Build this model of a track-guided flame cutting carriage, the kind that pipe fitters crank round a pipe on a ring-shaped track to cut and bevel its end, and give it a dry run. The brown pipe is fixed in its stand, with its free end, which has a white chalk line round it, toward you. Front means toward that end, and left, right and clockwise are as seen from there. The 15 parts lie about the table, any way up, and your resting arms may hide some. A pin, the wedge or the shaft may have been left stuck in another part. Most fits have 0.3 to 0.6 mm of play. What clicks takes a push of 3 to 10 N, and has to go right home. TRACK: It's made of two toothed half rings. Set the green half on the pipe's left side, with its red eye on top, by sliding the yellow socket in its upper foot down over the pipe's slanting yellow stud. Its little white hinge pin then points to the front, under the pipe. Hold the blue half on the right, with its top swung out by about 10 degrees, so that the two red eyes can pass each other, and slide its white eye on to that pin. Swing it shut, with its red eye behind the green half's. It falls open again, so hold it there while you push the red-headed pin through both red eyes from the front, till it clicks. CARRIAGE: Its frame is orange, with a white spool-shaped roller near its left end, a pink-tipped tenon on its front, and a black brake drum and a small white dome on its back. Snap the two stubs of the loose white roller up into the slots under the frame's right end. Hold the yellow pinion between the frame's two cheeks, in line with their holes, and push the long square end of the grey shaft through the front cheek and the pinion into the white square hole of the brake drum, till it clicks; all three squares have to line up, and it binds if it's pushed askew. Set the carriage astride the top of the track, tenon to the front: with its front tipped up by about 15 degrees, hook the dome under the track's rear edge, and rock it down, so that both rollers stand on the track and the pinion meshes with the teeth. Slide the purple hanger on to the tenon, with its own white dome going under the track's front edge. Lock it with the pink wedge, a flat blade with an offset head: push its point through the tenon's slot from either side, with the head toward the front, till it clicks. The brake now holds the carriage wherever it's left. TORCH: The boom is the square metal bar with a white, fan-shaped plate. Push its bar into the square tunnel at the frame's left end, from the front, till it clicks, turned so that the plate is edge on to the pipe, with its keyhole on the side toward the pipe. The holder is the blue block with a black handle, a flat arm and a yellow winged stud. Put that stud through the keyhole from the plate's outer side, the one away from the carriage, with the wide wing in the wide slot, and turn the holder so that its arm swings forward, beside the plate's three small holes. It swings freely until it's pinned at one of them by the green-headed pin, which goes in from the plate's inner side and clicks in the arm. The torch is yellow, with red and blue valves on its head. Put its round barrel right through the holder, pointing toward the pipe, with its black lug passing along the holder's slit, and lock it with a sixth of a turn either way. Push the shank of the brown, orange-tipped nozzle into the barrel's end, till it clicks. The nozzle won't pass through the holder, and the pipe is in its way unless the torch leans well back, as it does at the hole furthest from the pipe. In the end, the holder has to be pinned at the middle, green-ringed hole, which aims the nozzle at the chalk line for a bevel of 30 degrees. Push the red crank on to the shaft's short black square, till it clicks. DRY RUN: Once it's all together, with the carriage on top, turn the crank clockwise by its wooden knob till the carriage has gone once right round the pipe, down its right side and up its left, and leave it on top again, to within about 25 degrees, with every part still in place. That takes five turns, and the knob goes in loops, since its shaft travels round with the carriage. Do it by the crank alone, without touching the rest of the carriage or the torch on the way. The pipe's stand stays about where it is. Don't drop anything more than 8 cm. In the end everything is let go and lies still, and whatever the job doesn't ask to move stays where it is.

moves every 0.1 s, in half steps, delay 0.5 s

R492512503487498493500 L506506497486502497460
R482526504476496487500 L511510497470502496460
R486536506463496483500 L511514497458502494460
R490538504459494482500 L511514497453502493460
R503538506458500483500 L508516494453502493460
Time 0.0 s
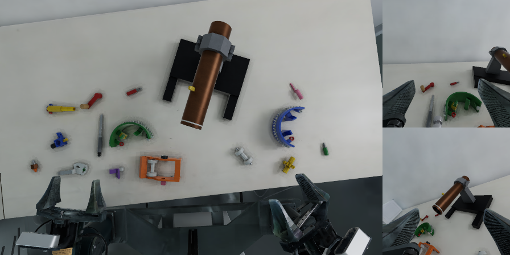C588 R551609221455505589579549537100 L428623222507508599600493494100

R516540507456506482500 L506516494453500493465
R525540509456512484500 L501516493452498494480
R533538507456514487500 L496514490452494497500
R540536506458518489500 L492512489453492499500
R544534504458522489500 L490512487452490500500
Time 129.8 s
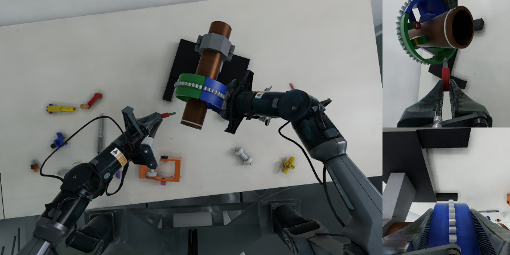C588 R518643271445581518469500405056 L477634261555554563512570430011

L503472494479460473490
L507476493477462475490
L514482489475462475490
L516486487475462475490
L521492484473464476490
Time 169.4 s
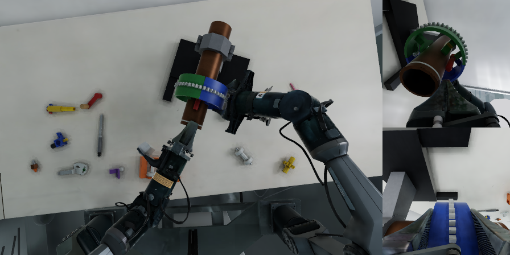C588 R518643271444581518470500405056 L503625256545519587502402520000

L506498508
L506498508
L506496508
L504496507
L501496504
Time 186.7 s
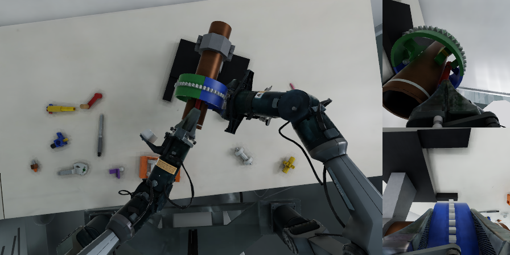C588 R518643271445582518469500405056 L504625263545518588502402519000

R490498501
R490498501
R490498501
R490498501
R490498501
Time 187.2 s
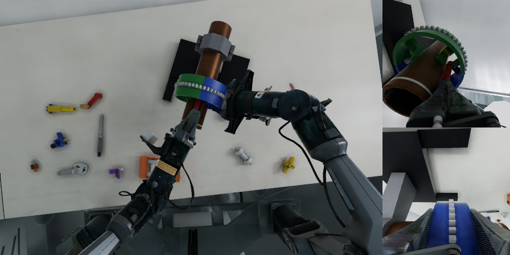C588 R518643271445582518469500405056 L504625263545518588502402519000

R490498501
R490498501
R490498501
R490498501
R490498501
R490498501
R490498501
R496500501
R501502501
R508502500
R514504497
R516508496
R517514497
R517508497
R516502496
R514506497
R510512499
R506506500
R499500501
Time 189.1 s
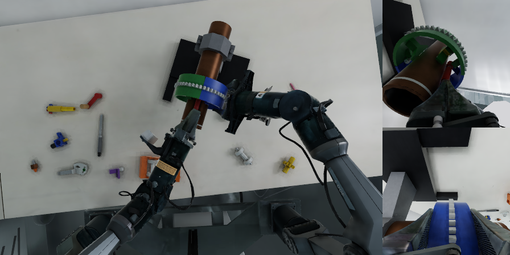C588 R518643271444581518470500405056 L504625263545518588502402519000

R496496501
R493492504
R493494504
R494494503
R494494503
R493494504
R493494504
R494494503
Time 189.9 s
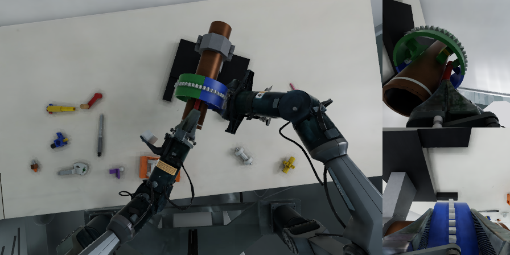C588 R518643271445581518470501405056 L504625263545518588502402519000

R494494503
R493494504
R494494503
R494494503
R494494503
R493494504
R493494504
R494494503 L500498503
R494494503 L501498507
R493494504 L503498511
R493494504 L504498513
R494494503 L506496514
R494494503 L504496516
R493494504 L506496517
R493494504 L506496517
R494494503 L506498517
R494494503 L506498517
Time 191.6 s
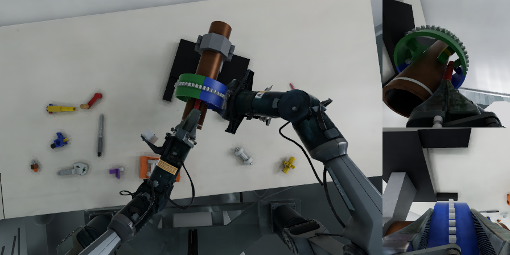C588 R518643271445582518470501405056 L505626263544518588502402519000

R493494504 L506498517
R494494503 L506498517
R494494503 L506498517
R493494504 L506498517
R493494504 L506498517
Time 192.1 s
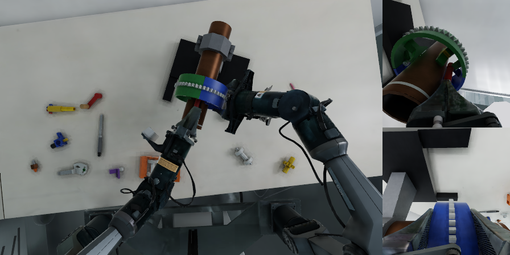C588 R518643271445582518470501405056 L505626264544518588502402519000

R494494503 L506498517
R494494503 L506498517
R493494504 L506498517
R493494504 L506498517
R494494503 L506498517
R494494503 L506498517
R493494504 L506498517
R494494503 L506498517
R494494503 L506498517
R493494504 L506498517
R493494504 L506498517
R494494503 L506498517
R494494503 L506498520
R493494504 L506498523
R493494504 L507496524
R494494503 L507496527
R494494503 L507496527
R494494503 L507496527
R493494504 L507496527
R493494504 L507496527
R494494503 L507496527
R494494503 L507496527
R493494504 L507496527
R494494503 L507496527
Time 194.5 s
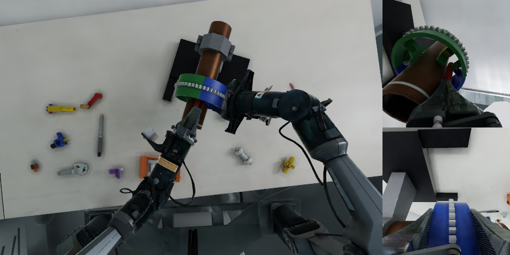C588 R518643271445582518470501405056 L505626264545518588502402519000

R494494503 L507496527
R493494504 L507496527
R494494503 L507496527
R494494503 L507496527
R494494503 L507496527
R493494504 L507496527
R494494503 L507496527
R494494503 L507496527
R493494504 L507496527
R494494503 L503496517
R494494503 L500496506
R493494504 L500496506
R494494503 L499496499
R494494503 L497498492
R493494504 L497496486
R493494504 L494496489
R494494503 L494496486
R494494503 L493496484
R493494504 L493494482
R494494503 L493494482
R494494503 L496494487
R493494504 L496494493
R493494504 L497494497
R494494503 L497494497
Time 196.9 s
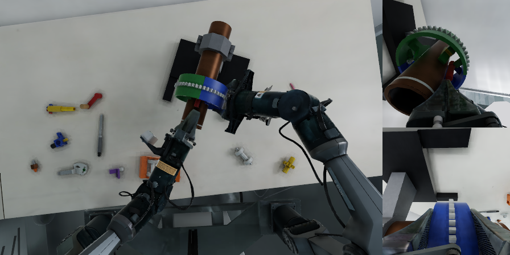C588 R518643271445582518470500405056 L504626262544518588502402520000

R494494503 L497494497
R494494503 L497494497
R493494504 L499494499
R493494504 L500496500
R494494503
R494494503
R494494503
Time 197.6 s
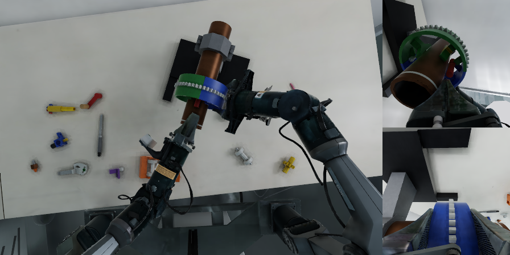C588 R518643271445582518470500405056 L504626260544518588502402520000

R493494504
R493494504
R494494503500500503517
R494494503500500503517
R494494503500500503514
R511504500
R518510499
R518510499
